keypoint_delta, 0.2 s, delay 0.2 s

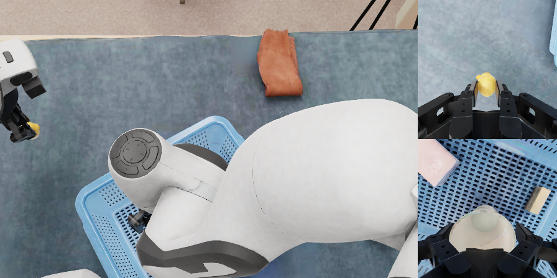R -93 835 172, 1 100 0, -62 0 -78, 85. L -343 716 296, 0 100 -1, 52 -1 -85, 25. Camera 891, 0 94 35, 100 0 0

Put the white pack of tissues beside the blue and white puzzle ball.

R503425503512494507537504490 L500500500487500522513500479
